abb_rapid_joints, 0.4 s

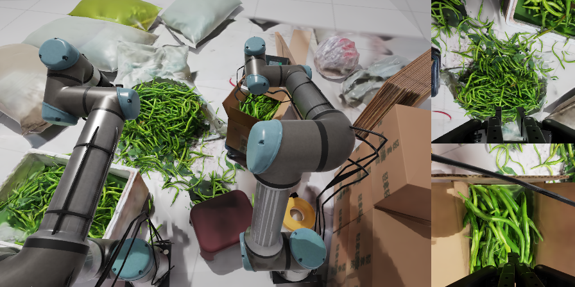R joints 88 -70 88 -120 -98 31, 676 -201 436, 21 -15 -97, 56 83 0, 1. L joints 84 -105 103 -115 -87 -6, 503 359 621, 45 0 -89, 0 100 0, 25. Camera -136 21 1228, 57 -3 -82, -5 -100 0
T_ROB_R: MoveAbsJ [87.9,-70.4,87.6,-120.1,-98.0,31.2], vmax, fine, tool0;
T_ROB_R: g_MoveTo 0.7;
T_ROB_L: MoveAbsJ [83.6,-105.3,103.0,-114.5,-87.2,-5.8], vmax, fine, tool0;
T_ROB_L: g_MoveTo 24.9;

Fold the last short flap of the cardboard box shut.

T_ROB_R: MoveAbsJ [94.6,-85.5,102.7,-118.9,-99.4,37.8], vmax, fine, tool0;
T_ROB_R: g_MoveTo 0.3;
T_ROB_L: g_MoveTo 24.2;
